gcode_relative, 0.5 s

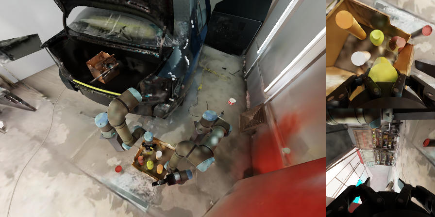R -475 61 477, -18 97 13, 5 14 -99, 87. L -128 92 301, 4 2 -100, 16 99 3, 79. Camera -578 33 1508, 63 -8 -77, -7 -100 4

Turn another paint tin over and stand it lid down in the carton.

T1 G91 G1 X0.0 Y0.0 Z0.0 A0.0 B0.0 C0.0 S87.6
T2 G91 G1 X18.1 Y0.1 Z-45.6 A-1.1 B1.4 C14.6 S38.7
